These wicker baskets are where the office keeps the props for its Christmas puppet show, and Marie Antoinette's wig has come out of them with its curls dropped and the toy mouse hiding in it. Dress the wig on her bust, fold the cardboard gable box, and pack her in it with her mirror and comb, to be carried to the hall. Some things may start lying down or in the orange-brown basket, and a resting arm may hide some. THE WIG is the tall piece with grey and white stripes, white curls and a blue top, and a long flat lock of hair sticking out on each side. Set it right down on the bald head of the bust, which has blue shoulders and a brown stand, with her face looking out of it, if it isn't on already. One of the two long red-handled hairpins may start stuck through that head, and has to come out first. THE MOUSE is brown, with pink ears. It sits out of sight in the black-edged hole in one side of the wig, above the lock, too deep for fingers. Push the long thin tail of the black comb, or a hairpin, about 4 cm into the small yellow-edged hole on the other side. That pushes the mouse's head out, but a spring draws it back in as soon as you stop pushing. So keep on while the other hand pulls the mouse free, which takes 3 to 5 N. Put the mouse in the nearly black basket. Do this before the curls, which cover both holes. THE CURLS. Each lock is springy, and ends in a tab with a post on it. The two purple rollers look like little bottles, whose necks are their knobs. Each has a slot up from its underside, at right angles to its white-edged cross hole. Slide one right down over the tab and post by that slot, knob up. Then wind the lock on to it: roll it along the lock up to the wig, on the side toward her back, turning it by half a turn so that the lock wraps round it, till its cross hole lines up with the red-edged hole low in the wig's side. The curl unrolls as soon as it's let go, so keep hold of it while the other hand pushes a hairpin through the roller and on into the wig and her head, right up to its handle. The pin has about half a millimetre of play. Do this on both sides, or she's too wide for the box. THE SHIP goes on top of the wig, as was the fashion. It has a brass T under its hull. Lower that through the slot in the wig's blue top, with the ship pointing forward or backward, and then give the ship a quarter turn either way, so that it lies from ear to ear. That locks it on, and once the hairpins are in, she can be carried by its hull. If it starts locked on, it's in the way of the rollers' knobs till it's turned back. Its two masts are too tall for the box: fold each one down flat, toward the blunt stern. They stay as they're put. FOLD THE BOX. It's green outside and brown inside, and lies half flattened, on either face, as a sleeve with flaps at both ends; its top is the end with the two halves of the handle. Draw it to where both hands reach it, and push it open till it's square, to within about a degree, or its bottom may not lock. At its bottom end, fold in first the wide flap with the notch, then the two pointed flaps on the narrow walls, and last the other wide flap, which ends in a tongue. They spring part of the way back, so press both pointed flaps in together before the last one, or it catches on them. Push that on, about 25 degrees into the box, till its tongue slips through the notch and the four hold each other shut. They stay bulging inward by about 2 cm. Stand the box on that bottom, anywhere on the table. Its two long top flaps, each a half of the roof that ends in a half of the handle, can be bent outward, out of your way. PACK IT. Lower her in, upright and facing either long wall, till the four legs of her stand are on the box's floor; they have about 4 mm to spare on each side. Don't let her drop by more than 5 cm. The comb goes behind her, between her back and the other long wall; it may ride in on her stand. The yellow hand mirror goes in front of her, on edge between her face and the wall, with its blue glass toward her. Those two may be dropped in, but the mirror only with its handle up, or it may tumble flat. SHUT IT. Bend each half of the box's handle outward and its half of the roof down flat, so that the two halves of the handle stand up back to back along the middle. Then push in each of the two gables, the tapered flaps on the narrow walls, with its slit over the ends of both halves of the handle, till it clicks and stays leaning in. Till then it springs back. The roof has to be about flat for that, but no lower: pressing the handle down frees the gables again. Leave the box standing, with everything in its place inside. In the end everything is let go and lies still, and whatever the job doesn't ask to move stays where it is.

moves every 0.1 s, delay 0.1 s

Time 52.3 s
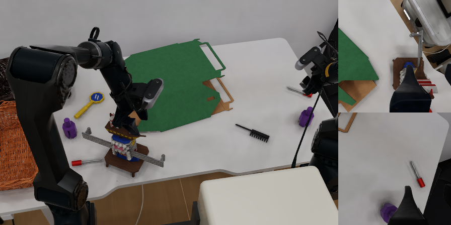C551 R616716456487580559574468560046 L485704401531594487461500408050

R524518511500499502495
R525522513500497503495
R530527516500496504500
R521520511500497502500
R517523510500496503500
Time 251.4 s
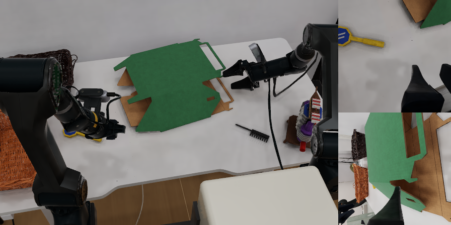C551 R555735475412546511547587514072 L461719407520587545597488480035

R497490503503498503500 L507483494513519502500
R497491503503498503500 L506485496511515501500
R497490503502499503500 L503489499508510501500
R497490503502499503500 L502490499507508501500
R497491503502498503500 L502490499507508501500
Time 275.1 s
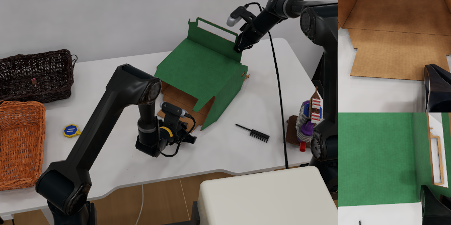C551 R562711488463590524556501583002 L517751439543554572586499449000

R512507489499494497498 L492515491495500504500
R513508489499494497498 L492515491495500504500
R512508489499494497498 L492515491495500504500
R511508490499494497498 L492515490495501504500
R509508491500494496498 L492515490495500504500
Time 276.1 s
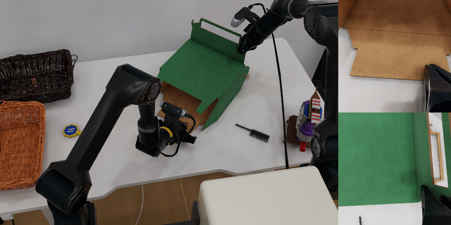C551 R564711486462590524556502583002 L517751439543554572586499449000

R506508493499494496498 L492515491495500504500
R506508493499494497498 L491515491495500504500
R506508493499494497498 L492515491495500504500
R506508493499494496498 L492515491495500504500
R506508493500494496498 L492515491495500504500
R506508493499494497498 L492515490495500504500
R506508493499494497498 L492515490495501504500
R506508493499494496498 L492515491495501504500
R506508493499494496498 L492515491495500504500
R506508493499494497498 L492515491495500504500
R506508493499494497498 L492515491495500504500
R506508493499494496498 L492515491495500504500
R506508493500494496498 L492515491495500504500
R506508493499494497498 L492515491495500504500
R506508493499494497498 L492515490495500504500
R506508493499494496498 L492515490495501504500
R506508493499494496498 L492515491495500504500
R506508493499494497498 L492515491495500504500
R506508493499494497498 L492515491495500504500
R506508493499494497498 L492515491495500504500
R506508493499494496498 L492515491495500504500
R506508493500494496498 L492515491495500504500
R508508492500494497498 L492515491495500504500
R510508490499494497498 L492515490495501504500
R512508490499494496498 L492515490495501504500
R512508489499494496498 L492515491495500504500
R511508490500494497498 L492515492495500504500
R510508491500494497498 L492515491495500504500
R507508492500494497498 L492515491495500504500
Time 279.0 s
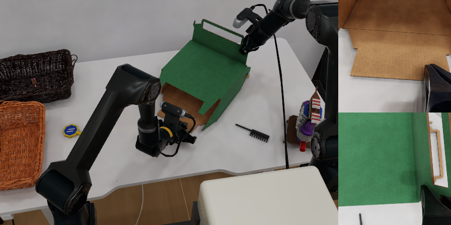C551 R566711485462590523556502583002 L517751439543554572586499449000

R506508493500494497498 L492515491495500504500
R506508494500494496498 L492515491495500504500
R505508494500494496498 L492515491495500504500
R505507494500494497498 L492515491495500504500
R506507494500494497498 L492515491495500504500
R506508494500494496498 L492515491495500504500
R506508494500494496498 L492515491495500504500
R505507494500494497498 L492515490495500504500
R505508494500494497498 L492515490495500504500
R505508494500494496498 L492515491495500504500
R506507494500494496498 L492515491495501504500
R505507494500494497498 L492515491495501504500
R505508494500494497498 L492515491495500504500
R506507494500494496498 L492515491495500504500
R506507493500494496498 L491515491495500504500
R505508494500494497498 L492515491495500504500
R505508494500494497498 L492515491495500504500
R505507494500494496498 L492515491495500504500
R506507494500494496498 L492515490495500504500
R505508494500494497498 L492515490495500504500
R505508494500494497498 L492515491495500504500
R506507494500494496498 L492515491495500504500
R505508493500494496498 L492515491495500504500
R505508494500494497498 L492515491495500504500
R506507494500494497498 L492515491495500504500
R506507494500494496498 L492515491495500504500
R504507495500496497498 L492515491495500504500
R501507497500497497498 L492515490495500504500
R500507498500499497498 L492515491495500504500
R498507499500501497498 L492515491495500504500
R499507499 L492515491495500504500
R500507499 L492515491495500504500
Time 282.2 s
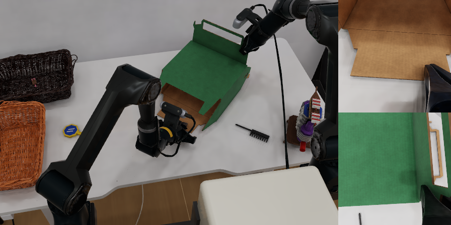C551 R566711485464590524556501583002 L517751439543554572586499449000

R501507498 L492515491495500504500
R501507498 L493514492495500504500
R501507498 L493513492495500504500
R501507498 L493513492495500504500
R501507498 L493514492495500503500
R501507498 L493513492495500503500
R501507498 L493513493495500503500
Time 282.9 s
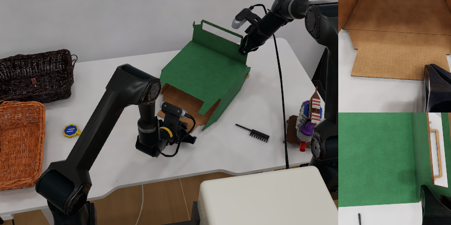C551 R566711485465590524556500583002 L517751439543554572586499449000

R501507498 L493513493495500504500
R501507498 L493513493496500503500
R501507498 L493513492495500504500
R501506498 L495501494497503503500
R501506498 L498489496498505502500
R502506498 L494477493499506501516
R502506498 L493465492501507500516
R501506498 L491454492503505498540
R501506498 L491445496505503497535
R501506497 L496450501506501496521
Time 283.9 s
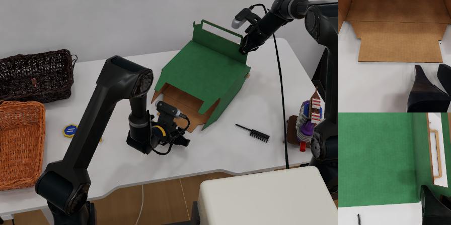C551 R566711486465590525556499583002 L512747433544561565583499444036

R501506497 L501451506506501496524
R501506497 L504450508506501497521
R501507497 L506446510506501497531
R501506497 L506444510506500497521
R501506497 L510450514506500496521
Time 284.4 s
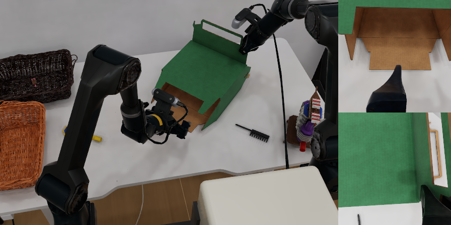C551 R566711486465590525557499582002 L510733433545561566583500444083

R501506497 L513456517506501496511
R501506497 L520465526507501495506
R501506497 L526469534509501494500
R501506497 L523484531509500494500
R501506497 L518502521507500495500
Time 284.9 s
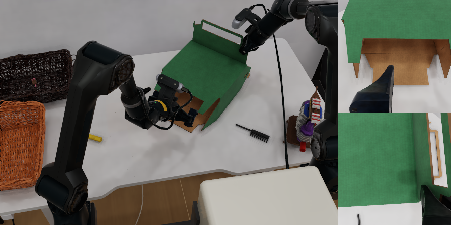C551 R566711486465590525557499582002 L514725439546559567583500444099

R501506497 L515514516505501496500
R501505497 L516514519506501496500
R501505498 L521507527508501495500
R501505498 L524503533508500494500
R501505497 L527496538508500495500
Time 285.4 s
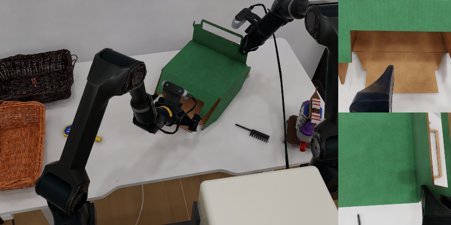C551 R566711486465590525557499582002 L518738443545560566583500444099

R501505497 L529490540507500495500
R501505497 L522484531507501495500
R501505497 L516480520507501496500
R501505497 L499481504506500496500
R501505497 L486484494505500496500
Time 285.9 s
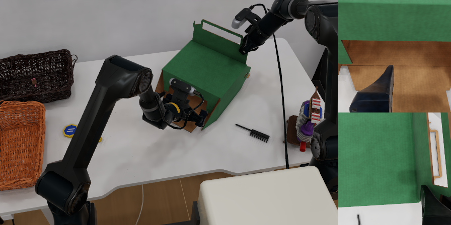C551 R566711486465590525557499582002 L523742451546559567583500444099

R501505497 L482484492505500496500
R501505497 L478483491506500496500
R501505497 L479480493507500496500
R501505497 L482478494507501495500
R501505497 L490477500507501495500
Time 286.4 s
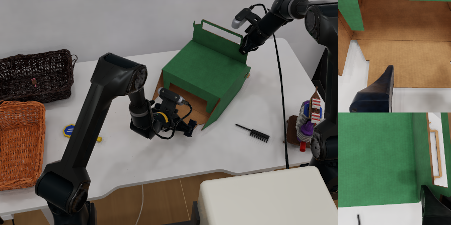C551 R566711486465590525557499582002 L513746443544562565583499444099

R501505497 L494477502507501495500
R501506497 L495477503508501495500
R501505497 L495477503507500496500
R501505497 L495478504507500496500
R501505497 L497478505507501496500
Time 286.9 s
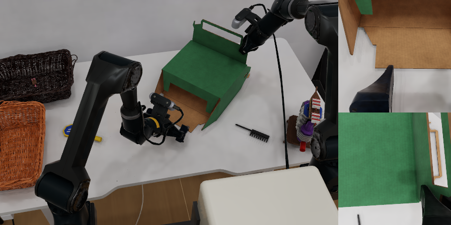C551 R566711486465590525557499582002 L507747439544562564583499444099

R501505497 L498477506508501496500
R501505497 L499478506508501496500
R501505497 L499478506508501496500
R501505497 L499478507508501496500
R501505497 L501478508508501496500
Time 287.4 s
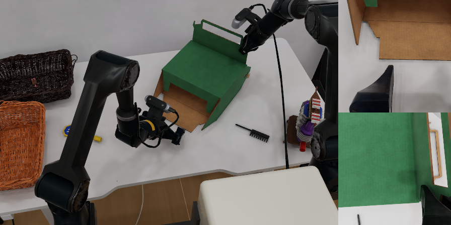C551 R566711486465590525557499582002 L504747436544562564583498444099

R501505497 L504478510508501496500
R501505497 L506478511507501496500
R501505497 L506478511507501497500
R501505497 L505479510507501497500
R501505497 L505479510507501497500
R501505497 L505479510507501497500
R501505497 L505479510507501497500
R501505497 L505479510507501497500
R501505497 L505479510507501497500
R501505497 L505479510507501497500
